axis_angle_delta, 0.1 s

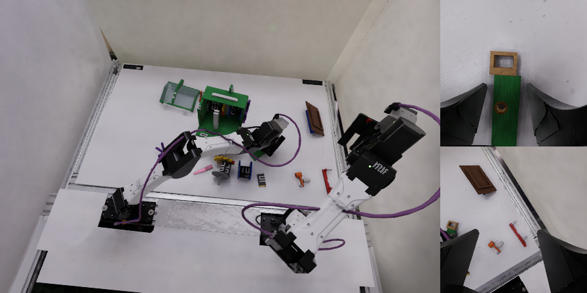R 209 -451 337, 76 -42 -50, -49 -87 0, 87. L 349 -231 30, 57 -50 -65, -66 -75 1, 60. Camera -161 -50 922, 47 3 -88, 10 -99 2

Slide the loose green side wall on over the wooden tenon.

right position: 0.0 0.0 0.0; rotation: 0.63 0.77 0.12 0.1; gripper: 8.7
left position: -0.1 0.0 -0.6; rotation: 0.49 0.43 -0.76 0.7; gripper: 6.0
